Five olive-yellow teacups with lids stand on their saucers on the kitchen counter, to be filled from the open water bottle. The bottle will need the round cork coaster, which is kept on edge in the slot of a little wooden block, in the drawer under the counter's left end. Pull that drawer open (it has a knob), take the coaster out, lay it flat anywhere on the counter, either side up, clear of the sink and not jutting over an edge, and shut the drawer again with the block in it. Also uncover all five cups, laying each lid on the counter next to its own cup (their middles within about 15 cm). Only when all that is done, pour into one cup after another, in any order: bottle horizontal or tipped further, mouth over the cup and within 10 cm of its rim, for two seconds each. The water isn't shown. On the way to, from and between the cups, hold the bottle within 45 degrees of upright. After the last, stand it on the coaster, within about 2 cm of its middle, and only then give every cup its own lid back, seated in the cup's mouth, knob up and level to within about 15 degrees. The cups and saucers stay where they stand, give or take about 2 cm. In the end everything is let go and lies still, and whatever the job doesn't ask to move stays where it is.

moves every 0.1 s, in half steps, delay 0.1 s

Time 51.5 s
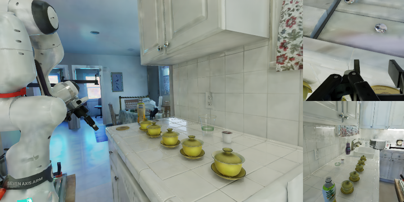C505 R408561480557582504456527585045e389434384

R562490537493504518500e507502520
R578488548495502522500e511504524
R593486556497500526500e515504527
R609482559499500528500e519506531
R623478560503498528500e524506533
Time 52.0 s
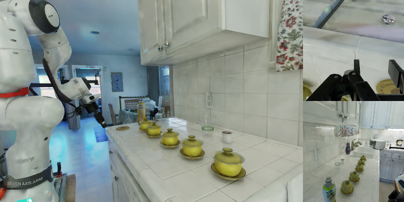C505 R424558485546589498455525586045e391434386

R637472560507498526500e528508533
R649466555511496524500e532508533
R658462549513496521500e535508530
R662458540517496517500e537508526
R664456532519496513500e537508522
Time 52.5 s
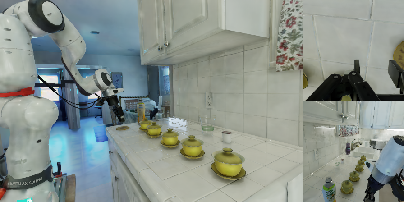C505 R452550491531595502451514586045e396435388

R661456522520496507500e537508518
R651458515520496503500e535508516
R631462508518496501500e531506513
R606470507514496499500e527506511
R574478509510498498500e521506511
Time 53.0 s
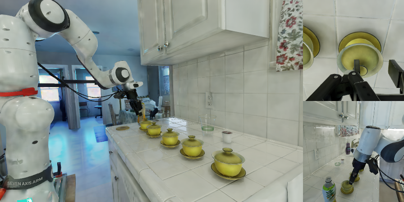C505 R478542490526596513450502586045e401436389

R545488514508498498500e517504511
R525496515
R517500515
R517500513
R517500513
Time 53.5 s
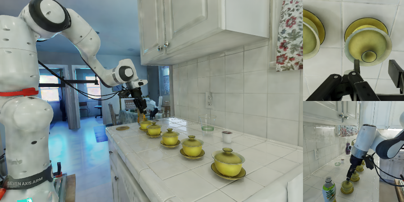C505 R482541490526595515449501586045e402436389

R517500513
R514500509
R512500505
R506500504
hold
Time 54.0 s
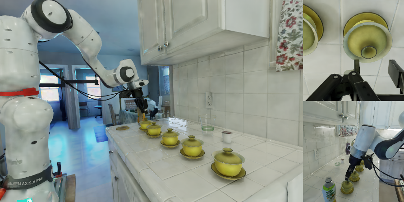C505 R484541492527595516449500586045e403436390

hold
hold
hold
hold
hold
hold
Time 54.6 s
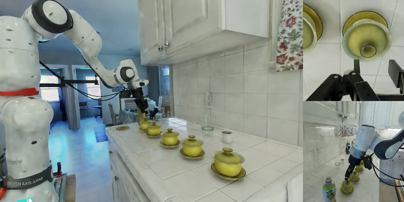C505 R484541492527595516449500586045e403436391

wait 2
R506514496
R512528495
R510542498
R508554500
R502558500
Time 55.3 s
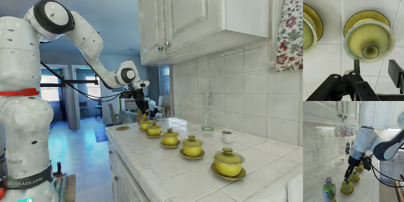C505 R485545492527595516449500586045e405437392

R500556500
R500540496
R500524494
R500512492
R498504492
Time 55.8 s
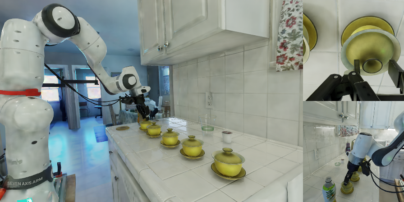C505 R485552493526595516449499586045e407438396

R496502490
R496500490
R496500490498500498460
R496500490498500498460
R496500490498500498460
R496500490498500498467
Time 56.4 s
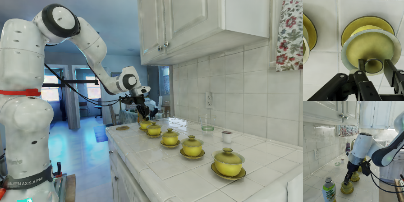C505 R485552493526595517449499586028e407438396

R496500490498500498472
R496500490500502498472
R496500490500502498472
R496500490
R496500492
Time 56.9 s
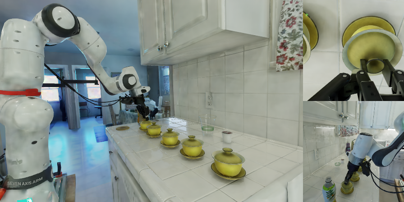C505 R485552492527595516448500586028e407438395

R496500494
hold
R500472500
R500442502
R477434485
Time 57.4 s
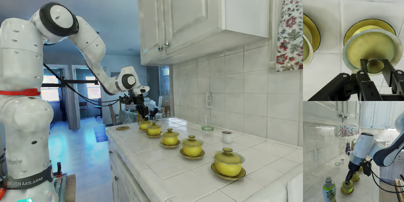C505 R485550492528595517449500586028e405437393

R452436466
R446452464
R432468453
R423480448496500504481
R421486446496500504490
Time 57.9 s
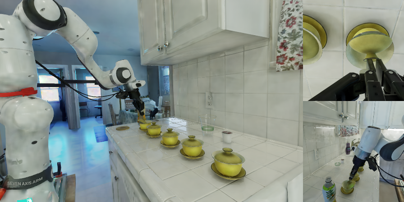C505 R477542486528594517449500586003e399435385

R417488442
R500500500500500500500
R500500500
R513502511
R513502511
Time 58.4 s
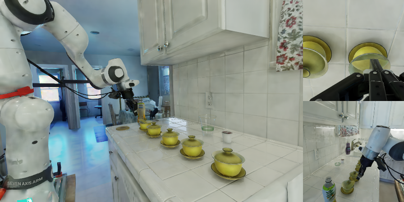C505 R470541481528595517449500586000e394434379

R511502512
R511502512
R531502527496500508540
R550502540491500514540
R550502540491500514540
R552504548489498517538
R548506548489496519529
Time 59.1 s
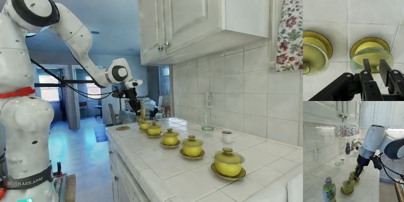C505 R476542483525596514451500587029e398434383

R544506546489496519521
R542504544489494519512
R536502538491494516500
R530504535493494514500
R525506529493496514500
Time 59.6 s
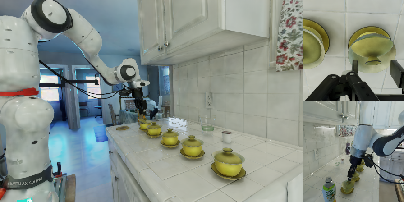C505 R482542488518598509451501587050e404437391

R521508525495496514500
R519508525495494514500
R519510525495494512500
R517506521495494512500
R511504520496494510500
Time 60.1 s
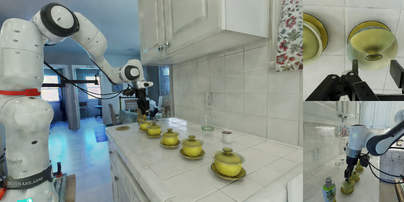C505 R485544490514599506451501587050e407438395

R507502518498496510500
R505500514498496508500
R503498512498496508500
R503496512498494508500
R505498512500496506500
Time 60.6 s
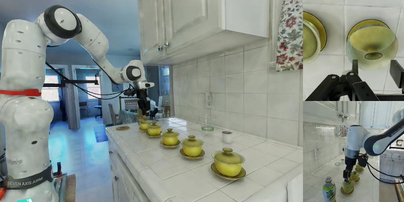C505 R485544491512599506450501587050e408439397

R504500510
R502502504
hold
hold
hold
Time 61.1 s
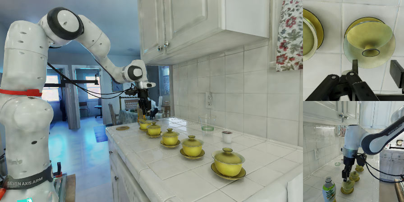C505 R486545492510599506449500586050e410440399

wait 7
R494508494494500506500
R492516492491500512500
R494516494491498512500
R500520500492498510500
R504524502492498510500
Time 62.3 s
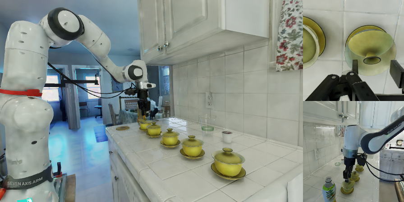C505 R483546490505600502449501586050e410440400

R504526504492500510500
R506526506492500510500
R506526506494500508500
R506524508494498506500
R508518508
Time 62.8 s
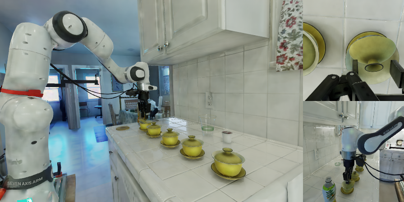C505 R483549489499600498449501586050e412442402

R508512508
R508508508
R506506508
R506506506500500502460
R506506506500500502460
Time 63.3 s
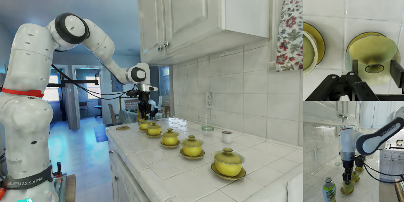C505 R483550490498600497448501586047e413443403

R504506504500500500460
R502504502500500500462
R500502502500500500472
R498502500500500500472
R498500500500500500472
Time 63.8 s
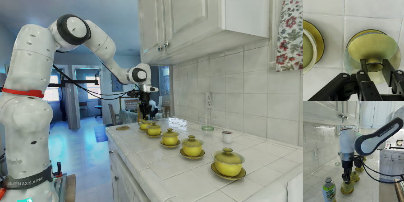C505 R484551491498600497448501586028e413443403

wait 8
R500486500506500490490
R500472500513500477490
R498456496518506465490
R491446486520512457490
R481448477516524457490
R473452473514534459490
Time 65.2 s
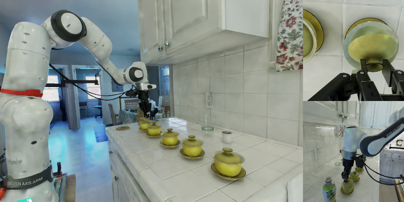C505 R486545492515599504452503588028e409440399

R464462466514540459490
R460468462516542459490
R443480447516534465490
R429490433517526471490
R420494426517518473490
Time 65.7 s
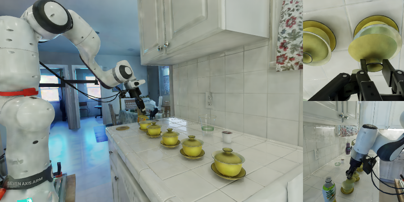C505 R481541486538593502475508597028e400436389

R416496420515516475490
R414496418517514475490
R414496420517512475490
R431524435515510479490
R448552450515508481490
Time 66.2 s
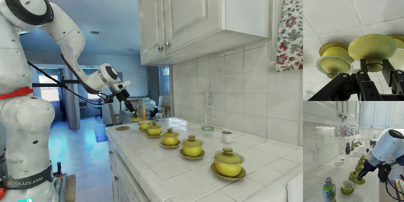C505 R468542473552586501486507599028e392434378

R469552469513504487490
R481562483512502493490
R488562495510502496490
R490562502510502496490
R488556507508500498490
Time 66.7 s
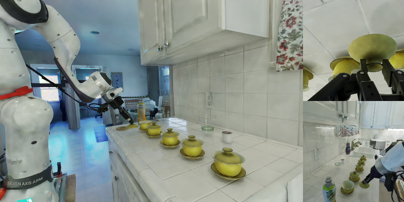C505 R466552468558581502491505599028e390433377

R486550509508500500490
R488544509508498500490
R488536509508498500490
R488532509508498502490
R488526511508498502490
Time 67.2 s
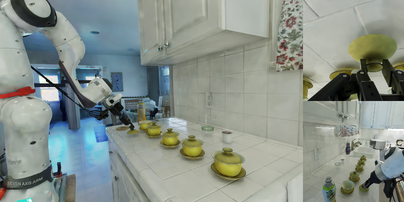C505 R466559468559580501492505600028e393434382

R488524511508496502490
R488524511506496502490
R488524511506496502490
R489522513506496504490
R489516513508496504490
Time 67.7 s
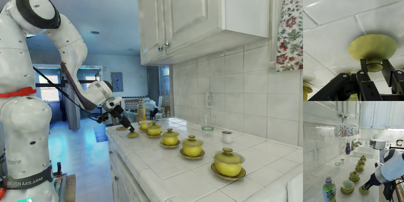C505 R466562468560580501492505600028e395434384

R489510515508496502490
R491506514508496502490
R489506513506496502490
R489506513506496502490
R490506508506498502490
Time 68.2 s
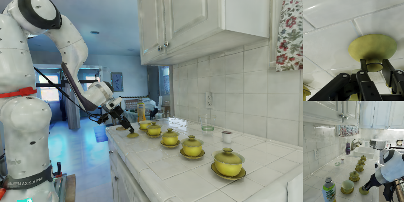C505 R465563469559581503491503600028e395434385

R492504504
R496504500
R496504498
R498504496
R498504496
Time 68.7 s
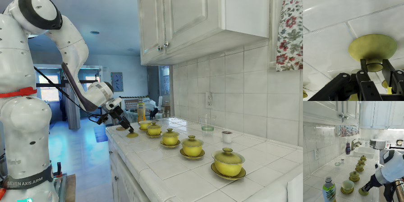C505 R465563470559581505491501600028e395434385

R498504496
R498504496
R498504496
R498504496
R498504496
R498504496
R498504496498500500518
R498504496498500500518
R498504496498500500518
R500498500500500500511
R504490506
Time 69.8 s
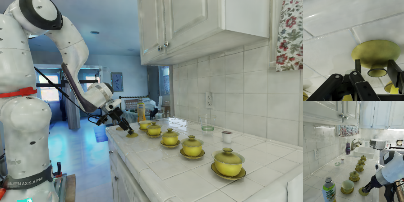C505 R464565468558581504491502600046e396434385

R504488508
R504488506
R504488506
R504488506
R504490504
R502494502
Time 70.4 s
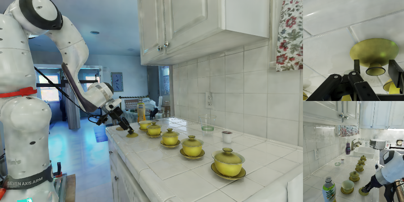C505 R464564469559581505491501600045e395434385

hold
R500464498498496502500
R500430498498492504500
R500394498496486506500
R500368494496482506500
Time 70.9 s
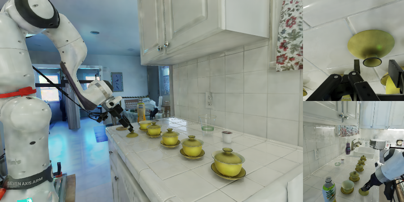C505 R465557471557582506489501599045e392434380

R507362486496478508500
R513366477494476508500
R535404468492476510500
R554440465491476512500
R561472469489478513500
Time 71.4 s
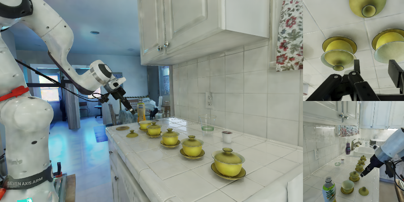C505 R471533469553584514475499597045e385434366

R571494475489476515500
R575506482491476514500
R576512488495476514500
R582522492495476514500
R582528496495476514500
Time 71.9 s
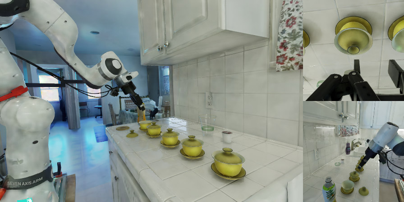C505 R485531462545588517463501593045e389434363

R578530498495476512500
R556526505494482508500
R539538510494484506500
R521546515494488506500
R515550513496488506500
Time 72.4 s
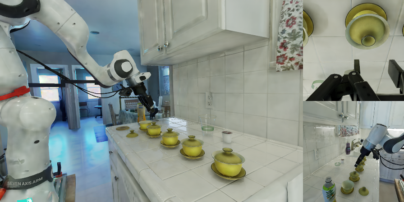C505 R495534460539590520455500589045e395434367

R515548511496490506500
R514542509496492504500
R512536509496492504500
R510532510498494504500
R510530510498494504500
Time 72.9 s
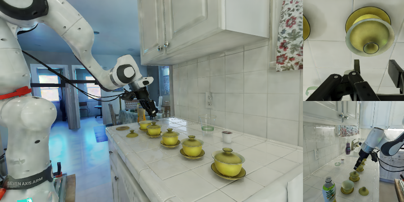C505 R497540460537591520452500587045e398434371

R510530508498494504500
R508528508498494504500
R506524508498494502500
R506518508
R504516508
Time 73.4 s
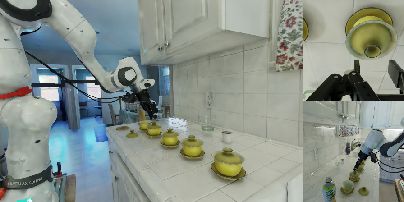C505 R498543460536591521450500587045e400434373

R504514506
R502514506
R504512506
R504508506
R504502504
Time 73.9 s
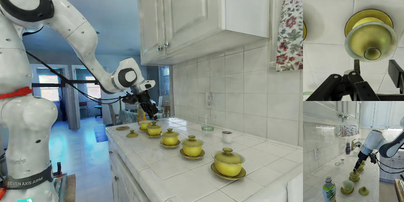C505 R498544460535591521449500586045e400434374

hold
hold
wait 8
R496520498
R496540498498502502500
R496550498
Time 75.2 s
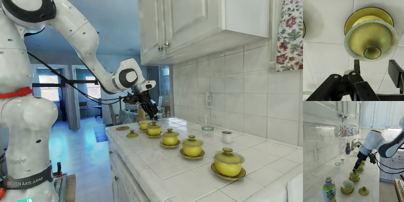C505 R498545461535591520449500586045e401434376

R498552500
R500538500
R500524500
R498512500
R496504498
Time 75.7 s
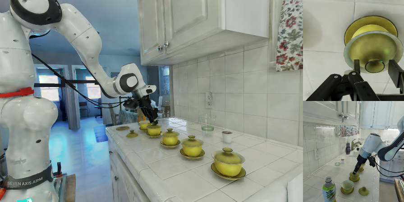C505 R498551461534592519449501586045e403435379

R496504498504502500460
R496504498502502500460
R496504498502502500460
R496504498502500500467
R496504498502500500472
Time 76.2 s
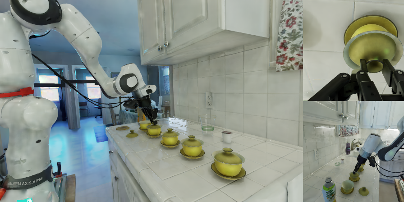C505 R498551461535592520449501586028e403435379

R496504498502500500472
R496504496500500500472
R496504496
R496504496
R496504496
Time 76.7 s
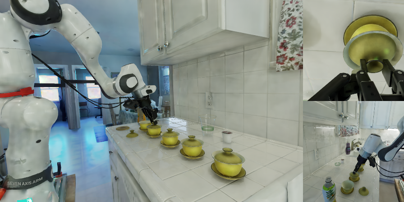C505 R498551461535591521449500586028e403434378

R496504496
R496474496
R496444496
R504418506
R513396517
R534406542
R549426562
R556452573
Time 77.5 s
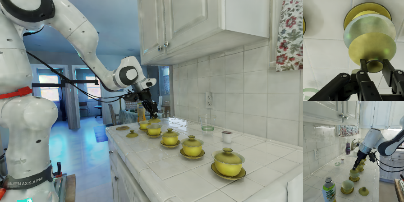C505 R500539463535591522450499587028e401434376

R566468583
R574478589494498500490
R576480589494498500490
R574504589494498500490
R570524587494496500490
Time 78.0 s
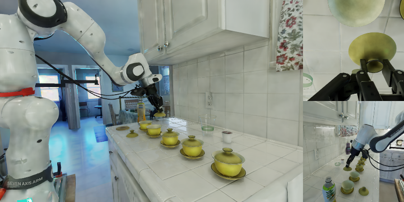C505 R510535475535591522451498587028e406436386

R553524568494496500490
R538546548494496498490
R528560535496496498490
R521568527
R519572523
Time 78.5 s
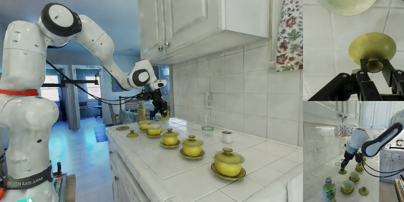C505 R514546481534592520451500587028e411440398

R517568519
R515560517
R513548515
R511530516
R511522516
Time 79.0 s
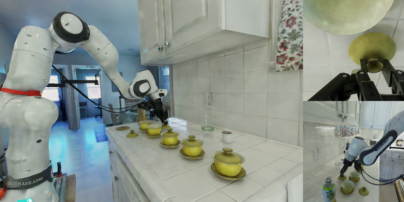C505 R515559481534592519451500587028e414444405

R511518516
R511516516
R509516516
R509516516
R509514516
